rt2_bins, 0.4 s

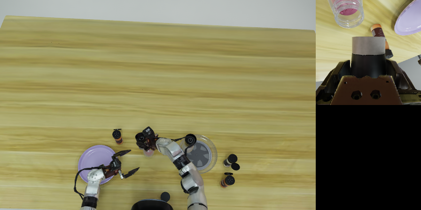R 366 67 147, 36 64 -68, -70 67 26, 52. L 265 99 165, 50 -86 -11, 87 50 0, 78. Camera 21 -2 1218, 44 0 -90, 5 -100 2

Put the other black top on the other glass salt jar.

0 130 128 125 97 103 144 220 128 128 128 128 128 128 3
